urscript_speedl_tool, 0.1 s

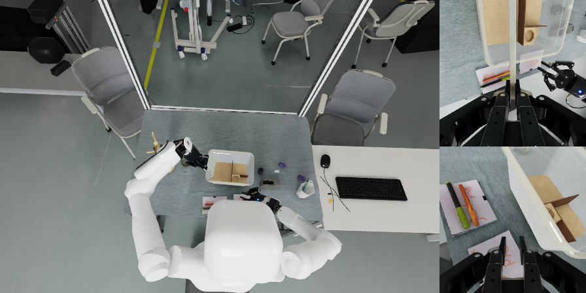R 159 1197 350, -56 70 44, 46 -18 87, 23. L -51 1039 448, 47 87 -15, 87 -49 -7, 8. Camera 1291, 2 88 48, 100 -2 0

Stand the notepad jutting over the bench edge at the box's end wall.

speedl(in_tool([0.084, -0.061, 0.091, 0.25, -0.25, -0.17]), a=5) # right
rq_move(186) # right
speedl(in_tool([0.055, 0.063, 0.043, 0.66, 0.06, -0.05]), a=5) # left
rq_move(255) # left
